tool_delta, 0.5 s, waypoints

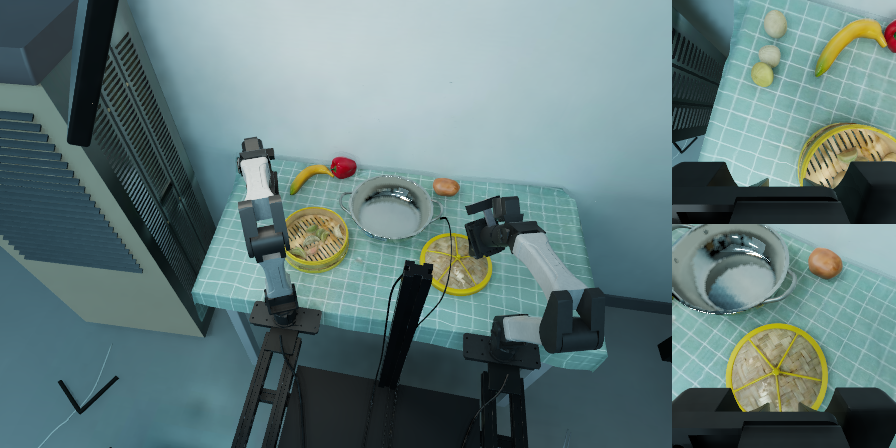R 394 1027 674, -21 82 54, 93 0 37, 35. L -222 1005 819, -5 94 35, 99 0 12, 41. Camera 1155, -1 80 60, 100 1 0

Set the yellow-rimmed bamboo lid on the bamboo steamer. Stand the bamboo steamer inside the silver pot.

R501496506501502499502 L429528477497493507492
